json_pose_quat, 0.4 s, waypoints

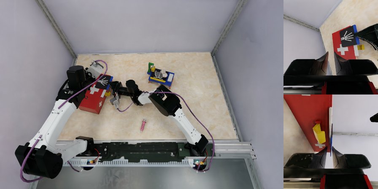R 406 222 79, 21 98 -5, 2 4 100, 18. L 352 309 227, 86 7 -50, -29 -74 -61, 20. Camera -107 -19 862, 48 3 -88, 0 -100 -3
{"right": {"position": [0.406, 0.222, 0.079], "rotation": [0.070, 0.080, 0.719, 0.687], "gripper": 0.018}, "left": {"position": [0.352, 0.309, 0.227], "rotation": [0.210, -0.813, 0.297, -0.456], "gripper": 0.020}}

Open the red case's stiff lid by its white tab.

{"right": {"position": [0.404, 0.219, 0.078], "rotation": [0.069, 0.082, 0.721, 0.685], "gripper": 0.000}, "left": {"position": [0.348, 0.310, 0.222], "rotation": [0.206, -0.819, 0.300, -0.445], "gripper": 0.021}}
